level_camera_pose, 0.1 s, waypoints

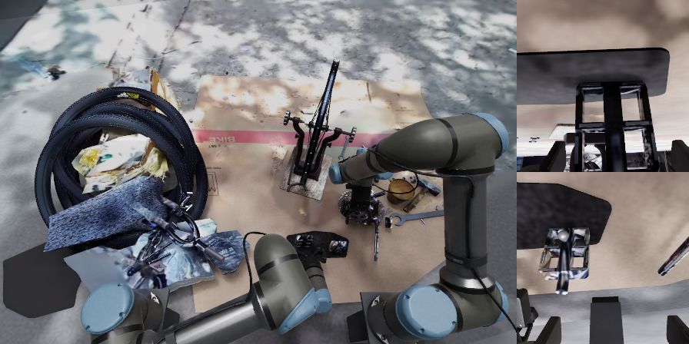R 426 1132 477, -2 73 -69, 100 -1 -4, 87. L 211 1235 422, -5 54 84, -100 -4 -4, 87. Camera 1313, 0 84 55, 100 0 0
R607783369498573431600499496087 L553809355495554584400496496087

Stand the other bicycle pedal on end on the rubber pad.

R606783369498573431600499496088 L553801351495553584400497496088
